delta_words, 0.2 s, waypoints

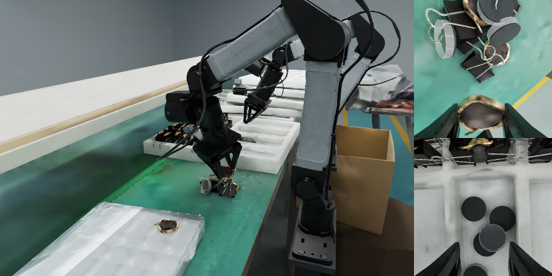R 143 297 1089, -44 90 8, 41 12 91, 43. L 41 328 727, 23 94 25, 78 -33 52, 41. Camera 411, 0 32 95, 100 1 0

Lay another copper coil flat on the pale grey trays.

R right 0 tipaway 0 close 1 L left 8 up 17 away 7 tipaway 3 cw 1 tipleft 3 close 5
